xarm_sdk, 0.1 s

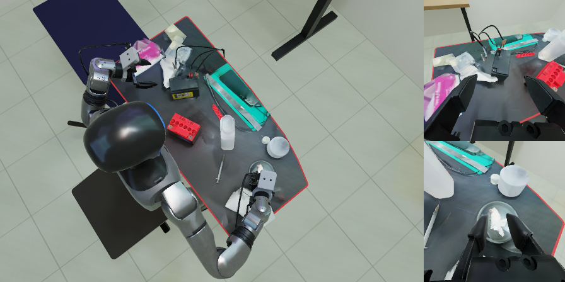R 264 -223 58, 62 49 -62, 64 -77 3, 32. L 164 279 173, 76 -31 -57, -34 -94 5, 82. Camera 70 -182 905, 15 19 -97, 78 -62 0
right.set_servo_cartesian([264.5, -223.4, 58.0, 177.4, -52.0, 41.6])
right.set_gripper_position(329)
left.set_servo_cartesian([164.4, 278.8, 172.7, 174.6, -54.9, -15.4])
left.set_gripper_position(850)

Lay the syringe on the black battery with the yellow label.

right.set_servo_cartesian([256.1, -216.9, 53.7, 176.8, -51.6, 43.8])
right.set_gripper_position(335)
left.set_servo_cartesian([164.4, 278.8, 172.7, 174.7, -54.9, -15.4])
